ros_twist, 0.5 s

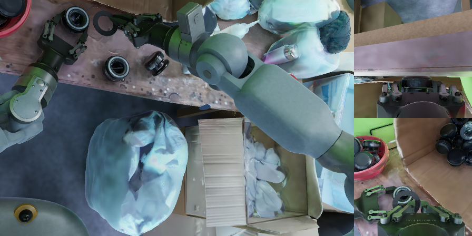R 626 -27 110, 41 48 -77, 75 -66 0, 11. L 635 36 15, 91 -34 -24, 35 94 0, 60. Camera 255 240 858, 19 -51 -84, 8 -84 53

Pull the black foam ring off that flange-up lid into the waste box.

right_twist: {linear: {x: -0.010, y: -0.021, z: 0.002}, angular: {x: 0.00, y: -0.02, z: -0.05}}
right_gripper: {position: 0.000}
left_twist: {linear: {x: 0.000, y: 0.000, z: 0.000}, angular: {x: 0.00, y: 0.00, z: 0.00}}
left_gripper: {position: 0.082}
